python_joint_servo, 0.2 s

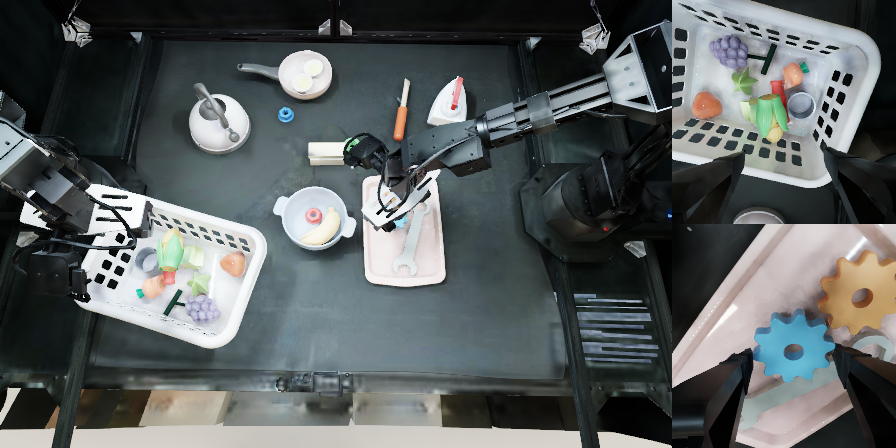R joints 1 9 27 1 54 49, -22 -124 30, -1 -1 -100, 68 -73 0, 52. L joints -34 -29 34 -1 85 56, -113 302 186, 0 0 -100, 3 100 0, 62. Camera -318 -13 784, 35 0 -94, 2 -100 0
right.servo_j([0.024, 0.161, 0.466, 0.014, 0.939, 0.859])
right.gripper.move(0.052)
left.servo_j([-0.598, -0.511, 0.590, -0.023, 1.480, 0.985])
left.gripper.move(0.062)

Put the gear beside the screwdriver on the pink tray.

right.servo_j([0.036, 0.186, 0.472, 0.011, 0.909, 0.864])
right.gripper.move(0.012)
left.gripper.move(0.063)
